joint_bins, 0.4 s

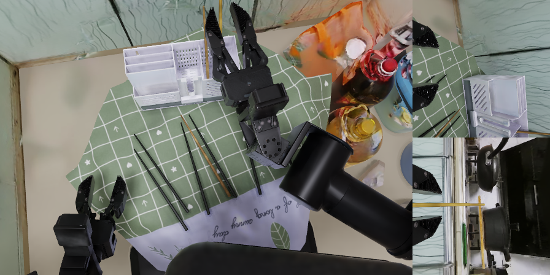R joints -7 -26 44 -116 -16 1 -42, 508 -48 348, 98 13 13, 14 -99 -2, 4. L joints 30 79 -42 -136 45 -14 51, 274 231 160, 82 -12 -57, -17 -99 -3, 19. Camera 176 35 908, 21 -3 -98, -16 -99 0

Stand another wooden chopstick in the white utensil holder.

136 143 134 194 145 68 138 0 128 128 128 128 128 128 128 61
